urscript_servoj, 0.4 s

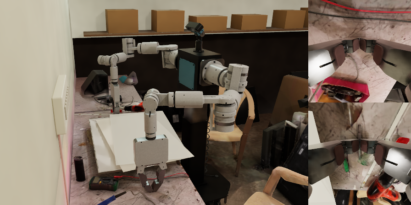R joints -5 52 7 -82 85 93 47, 483 -365 3, 0 0 -100, -11 -99 0, 14. L joints -6 43 8 -76 -95 88 68, 552 563 4, -1 0 -100, -99 14 1, 15. Torso joints 169. Base. Camera 970 1637 876, -35 -87 -34, -93 37 0
servoj([-0.0918, 0.9087, 0.1277, -1.4234, 1.4889, 1.6269, 0.8250]) # right
rq_move(220) # right
servoj([-0.1023, 0.7521, 0.1392, -1.3220, -1.6601, 1.5369, 1.1804]) # left
rq_move(217) # left
set_torso([0.169])
set_base([0.000, 0.000, 0.0000])

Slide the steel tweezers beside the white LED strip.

servoj([-0.0881, 0.9086, 0.1279, -1.4251, 1.4898, 1.6295, 0.8252]) # right
rq_move(218) # right
set_base([0.000, 0.000, 0.0014])
